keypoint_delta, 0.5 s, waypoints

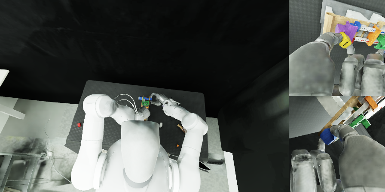R 85 1131 501, -70 71 11, -17 -2 -99, 23, tips -41 -81 195, -39 -111 195, -21 -77 97, -3 -80 91, 17 -87 79. L 18 1088 336, -17 97 19, 60 -6 80, 16, tips -41 88 191, -40 111 192, -20 80 100, 0 82 92, 19 85 84. Camera 1242, 2 90 43, 100 -2 0

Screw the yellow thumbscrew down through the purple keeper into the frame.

R500500500496500477504500523i500499500m500500500 L492502494511500493521499528t500500500r500500500l500500500
